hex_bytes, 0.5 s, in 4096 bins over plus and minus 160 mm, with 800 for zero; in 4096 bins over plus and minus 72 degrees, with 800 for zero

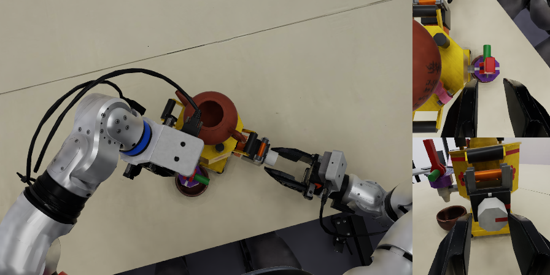R 117 743 121, -93 -4 37, 36 13 92, 33. L -44 641 101, 46 87 -18, -37 0 -93, 23. Camera 833, 0 98 21, 100 0 0

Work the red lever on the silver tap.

80880180480280D803957800800800800800800BB4
